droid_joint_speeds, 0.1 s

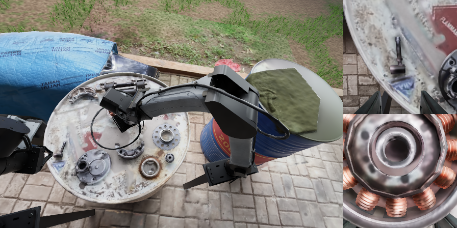R joints 56 118 77 -27 13 29, 283 -21 19, 38 17 -91, 43 -90 1, 61. L joints -49 60 41 -50 -12 -28, 171 234 102, 37 -12 -92, -32 -95 -1, 37. Camera -30 -51 613, 44 -23 -87, -25 -96 12

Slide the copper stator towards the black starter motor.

[0.00, 0.01, 0.01, 0.00, 0.00, 0.00, 0.39, 0.00, 0.00, 0.00, 0.00, 0.00, 0.00, 0.64]
